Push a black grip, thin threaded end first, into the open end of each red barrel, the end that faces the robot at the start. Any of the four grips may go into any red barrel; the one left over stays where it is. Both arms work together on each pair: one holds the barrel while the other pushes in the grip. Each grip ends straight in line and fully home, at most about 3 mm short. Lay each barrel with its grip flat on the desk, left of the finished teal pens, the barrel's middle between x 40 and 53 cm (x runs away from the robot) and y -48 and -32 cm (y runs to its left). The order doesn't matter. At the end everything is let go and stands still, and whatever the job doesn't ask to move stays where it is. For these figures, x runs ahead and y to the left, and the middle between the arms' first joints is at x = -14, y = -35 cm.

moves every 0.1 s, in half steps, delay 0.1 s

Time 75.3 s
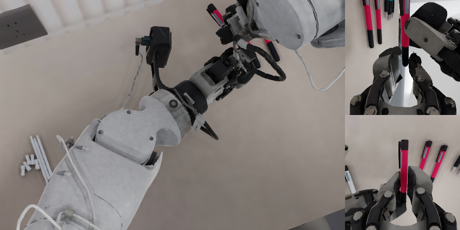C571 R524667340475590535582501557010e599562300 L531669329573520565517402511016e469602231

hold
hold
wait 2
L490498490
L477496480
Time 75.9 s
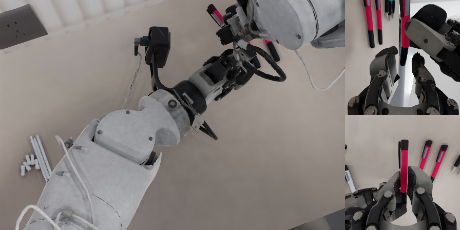C571 R524668339475590535582501557010e599563300 L531669329573520565517402511021e468601231

R502514505498504504491 L458492468498500504500
R500528512495508509491 L450490459493500508500
R503522511496508507491 L464492474496500507500
R503528515493510508491 L468490476495500509500
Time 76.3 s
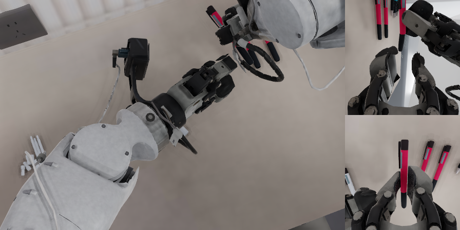C571 R524671340473590534584505555010e599566300 L522667323572523565520403513021e461597225

R500538521492514511491 L457490465492502511500
R506544522491518513491 L449488465490500515500e457466458
R503540515490518515491 L459490471489500517500e464468462
R502534513491518513491 L469484481490498515500
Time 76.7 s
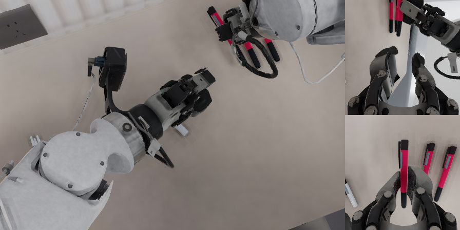C571 R524678344468589531588515546010e600573300 L513667316570535563529406520021e453591219

R504530509492516511491 L472488485491500516500
R503524506493512508491 L479490484491502516500
R504520505496508507491 L483496486489500517500
R501516503497504505491e508524498 L486494488489500517500
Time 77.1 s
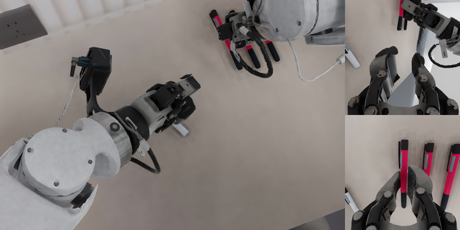C571 R524683345465589530590524536010e602579300 L507665313564547560539412527021e448585215

R502516501 L490494490491500516500
R502514501 L490496492491500516500
R502512501 L490498492489500517500
R500510500 L492496493490500515500
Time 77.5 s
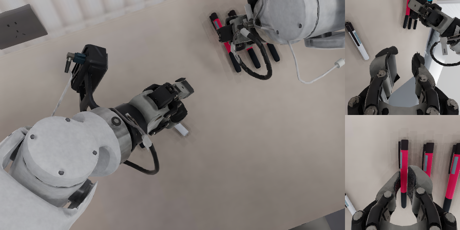C571 R524686345464588529590525535010e602582299 L505665311558559556549420534021e446580214

R500510500 L492496493492500514500
R501508498 L492498493493500512500
R505506496 L490498492493500512500
R504502497501500498514 L496498495496500507500
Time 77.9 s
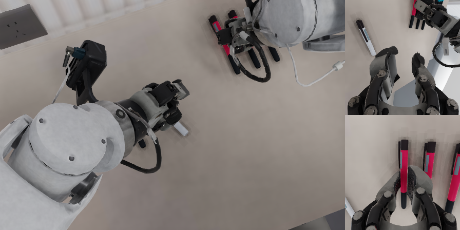C571 R524687345464588529590526535010e602583298 L503664309551568553556427540021e445577214

R503502499501500498511 Le500506496
R503500499500500500507 Le500508496
hold
hold
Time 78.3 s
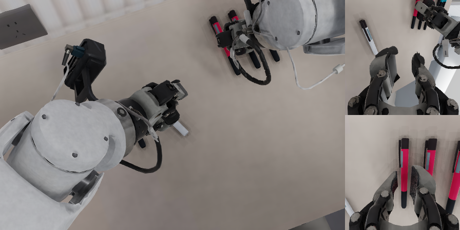C571 R524688344464589529590525535020e602583299 L502664309550569552557428540021e445577214

R503500504
hold
hold
hold
hold
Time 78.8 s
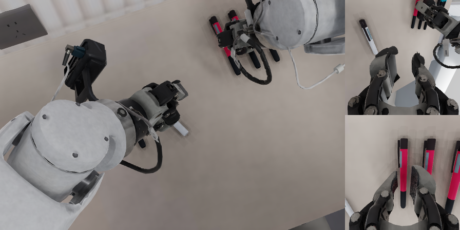C571 R525688344464589529590525535020e602583299 L502664309550569552557429540021e445577214

R500478500501500498500
R500458500502500496500
R504436505501500489500
R512428507501500482500
R519424511503500479540
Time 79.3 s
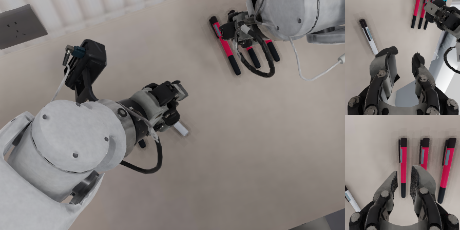C571 R526679344470591530592519534020e603576300 L502664309550569552557429540021e445577214

R526428510502500476540
R526440510503500479540e496456503
R525450513503498481528e497466501
R512476502500498491516
